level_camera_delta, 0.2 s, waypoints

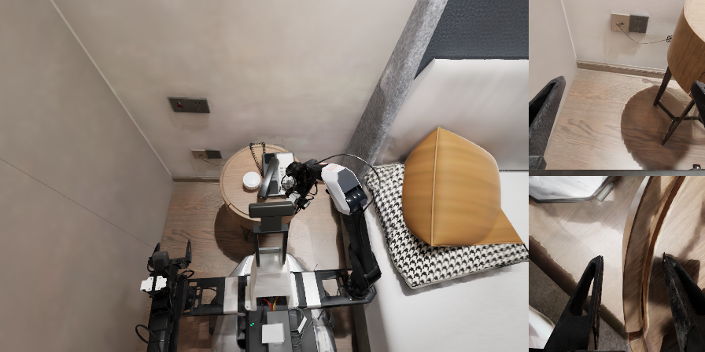R 115 977 395, -27 92 -28, -73 -1 68, 45. L -327 873 211, -11 24 96, 99 0 11, 101. Camera 1119, 0 87 50, 100 0 0

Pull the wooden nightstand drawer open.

R499502500501501500499
